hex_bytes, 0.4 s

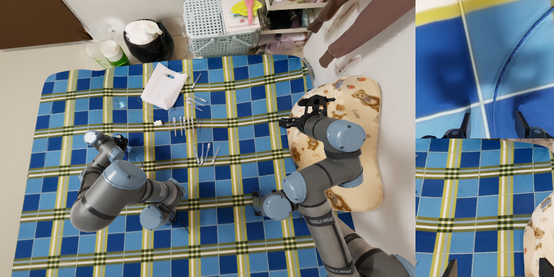R 320 733 248, -4 89 46, 100 0 9, 88. L -587 1132 199, 0 100 0, -14 0 -99, 52. Camera 1144, -4 97 22, 100 4 0

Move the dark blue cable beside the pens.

8008008008008008000007F780381F800800800691
